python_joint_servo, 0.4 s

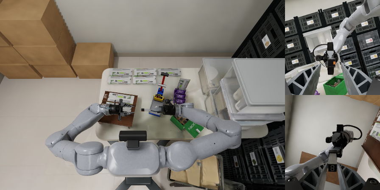R joints -1 -18 -40 -102 118 27 65, 311 -97 270, 0 100 6, 27 6 -96, 14. L joints 62 -34 -33 -97 -60 -37 -58, 311 19 271, -8 -97 22, -96 3 -26, 33. Camera -91 -32 1212, 48 -1 -88, -1 -100 1
right.servo_j([-0.013, -0.321, -0.695, -1.775, 2.057, 0.467, 1.127])
right.gripper.move(0.014)
left.servo_j([1.078, -0.585, -0.583, -1.699, -1.044, -0.640, -1.020])
left.gripper.move(0.033)

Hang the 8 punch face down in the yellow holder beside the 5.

right.servo_j([-0.017, -0.351, -0.684, -1.824, 2.110, 0.442, 1.061])
right.gripper.move(0.000)
left.gripper.move(0.034)
